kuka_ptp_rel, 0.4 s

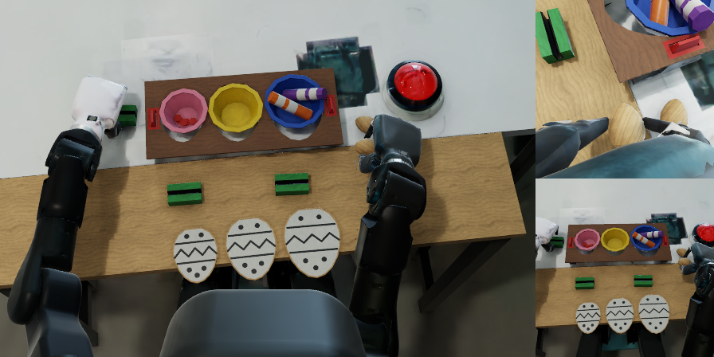R joints -38 10 -21 -1 -97 12 59, 542 -169 57, 23 46 -86, 95 -29 11, 30, tips -30 102 171, -36 152 184, -33 98 111, -53 109 113, -68 107 107. L joints -50 28 -19 47 72 -11 -9, 620 285 30, 1 17 -98, 98 -21 -2, 50, tips -27 122 120, -20 199 117, -5 129 78, 15 132 75, 29 136 74. Camera 20 3 1215, 37 0 -93, 0 -100 0

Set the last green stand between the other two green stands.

R: PTP_REL {A1 -11.85, A2 2.11, A3 3.61, A4 8.56, A5 1.39, A6 -1.08, A7 3.69}
R: GRIP(0.0)
L: PTP_REL {A1 -0.79, A2 0.53, A3 -5.19, A4 2.76, A5 -3.66, A6 1.61, A7 2.90}
